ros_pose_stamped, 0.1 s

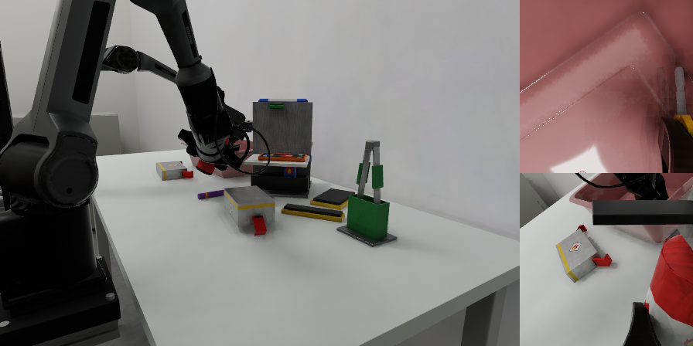R 331 1 101, 38 84 -39, 71 -53 -46, 43. L 514 194 28, 29 -19 -94, -55 -84 0, 5. Camera -6 -723 243, 53 82 -22, 84 -55 0
right_pose: {position: {x: 0.3310, y: 0.0012, z: 0.1009}, orientation: {x: -0.795, y: -0.255, z: -0.368, w: 0.409}}
right_gripper: {position: 0.0428}
left_pose: {position: {x: 0.5136, y: 0.1942, z: 0.0282}, orientation: {x: 0.944, y: -0.280, z: 0.167, w: 0.050}}
left_gripper: {position: 0.0047}

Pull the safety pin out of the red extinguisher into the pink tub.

right_pose: {position: {x: 0.3309, y: 0.0013, z: 0.1010}, orientation: {x: -0.795, y: -0.255, z: -0.368, w: 0.409}}
right_gripper: {position: 0.0000}
left_gripper: {position: 0.0304}
